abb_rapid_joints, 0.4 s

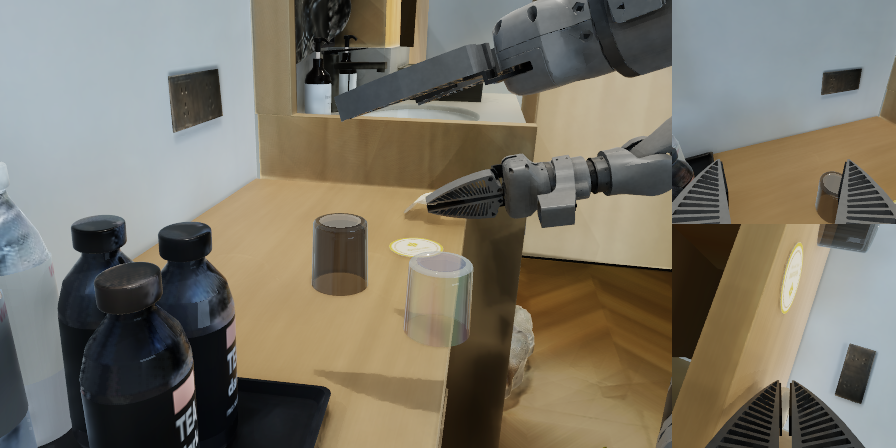R joints -62 -57 -50 -100 -63 -21 -26, 460 -139 36, 85 48 -21, 4 34 94, 9. L joints 129 -4 -8 -164 -4 18 -7, 337 256 254, 93 -1 -38, -2 -100 -1, 119. Camera 93 707 316, 52 -79 -33, -83 -56 0
T_ROB_R: MoveAbsJ [-62.1,-56.9,-50.1,-100.0,-63.5,-21.3,-26.2], vmax, fine, tool0;
T_ROB_R: g_MoveTo 8.5;
T_ROB_L: MoveAbsJ [128.5,-3.7,-8.4,-164.3,-4.4,17.7,-6.8], vmax, fine, tool0;
T_ROB_L: g_MoveTo 119.2;

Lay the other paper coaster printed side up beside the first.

T_ROB_R: MoveAbsJ [-63.3,-56.0,-49.5,-99.7,-59.1,-18.4,-28.4], vmax, fine, tool0;
T_ROB_R: g_MoveTo 21.6;
